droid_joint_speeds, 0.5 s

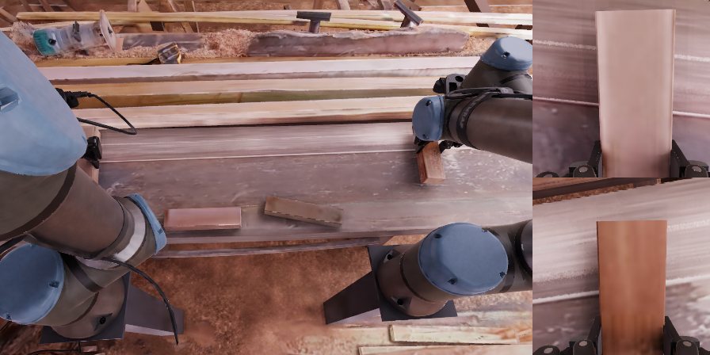R joints -88 -83 -143 -45 91 10, 317 -469 42, 0 0 -100, -14 -99 0, 49. L joints -56 -80 -147 -44 91 27, 313 406 36, 0 0 -100, 11 -99 0, 53. Camera -111 0 757, 45 -5 -89, -6 -100 3

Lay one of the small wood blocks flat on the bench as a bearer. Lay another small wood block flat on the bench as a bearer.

[0.02, -0.01, -0.02, 0.04, 0.00, -0.14, 0.90, -0.07, -0.01, 0.00, 0.00, 0.00, 0.06, 0.85]
